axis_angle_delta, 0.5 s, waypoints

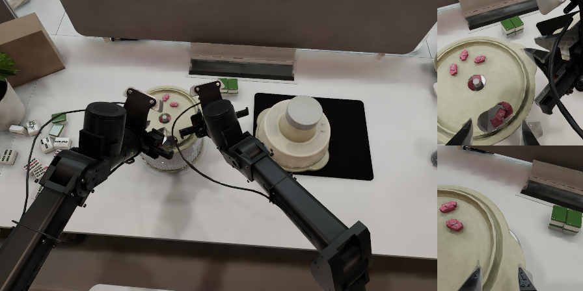R 505 80 201, 76 38 -53, 44 -90 -1, 27. L 397 181 283, 71 -29 -65, -38 -92 0, 34. Camera 62 18 901, 44 3 -90, 8 -100 1

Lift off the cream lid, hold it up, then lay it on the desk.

right position: 0.9 2.2 -0.3; rotation: -0.05 0.09 -1.00 5.4; gripper: 2.6
left position: -0.9 2.4 0.0; rotation: 0.21 0.65 0.73 5.3; gripper: 3.3
